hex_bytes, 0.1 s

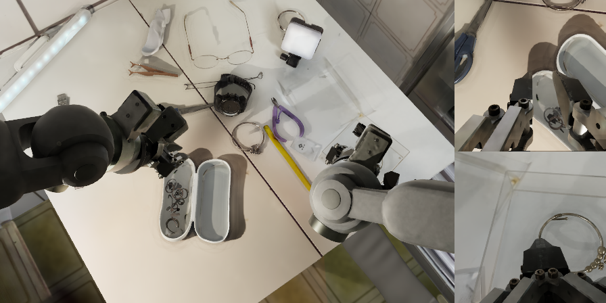R 271 828 346, 31 78 55, 86 1 -50, 3. L -62 772 318, 39 86 33, 66 0 -75, 21. Camera 841, 2 92 38, 100 -3 0

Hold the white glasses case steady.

800800800800800800FFF7D87E27F07F38037FAC19
